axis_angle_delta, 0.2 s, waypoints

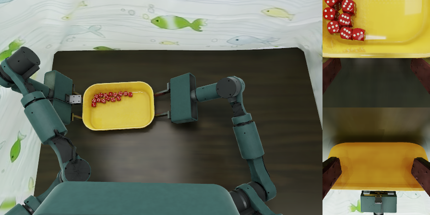R 449 1 41, -2 81 -58, -100 -3 -1, 68. L 429 266 53, 4 -36 -93, -100 -8 -1, 67. Camera 173 -17 839, 32 1 -95, 2 -100 0

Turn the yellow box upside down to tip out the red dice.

right position: -1.2 -1.3 0.1; rotation: 0.90 0.43 -0.01 0.9; gripper: 6.6
left position: -0.4 -1.8 0.1; rotation: -0.32 0.79 0.53 0.8; gripper: 6.5
